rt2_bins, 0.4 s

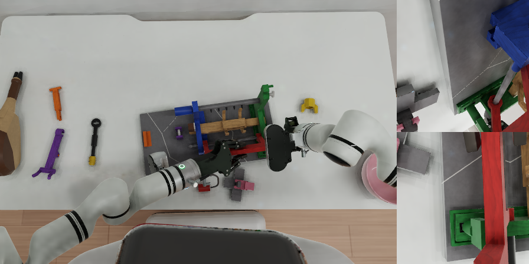R 317 -223 49, 26 3 -97, 96 12 26, 0. L 263 -89 106, 37 -83 -42, 84 11 53, 24. Camera 145 3 861, 22 1 -98, -2 -100 -2

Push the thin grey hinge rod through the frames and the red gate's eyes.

0 128 128 128 128 128 128 255 125 137 131 129 125 125 142
